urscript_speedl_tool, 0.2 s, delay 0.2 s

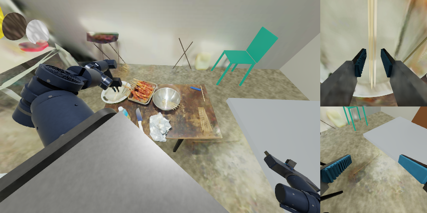R 679 666 85, 49 65 58, 76 1 -65, 92. L -439 770 718, 0 100 3, 100 0 -5, 29. Base. Head 41 56. Camera 802, 0 83 56, 100 0 0

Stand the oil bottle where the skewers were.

speedl(in_tool([0.022, 0.000, -0.018, 0.00, 0.00, 0.00]), a=5) # right
rq_move(1) # right
speedl(in_tool([0.014, 0.054, -0.119, -0.14, 0.01, 0.07]), a=5) # left
rq_move(178) # left
set_base([0.000, 0.000, -0.01])
set_head([0.00, 0.00])
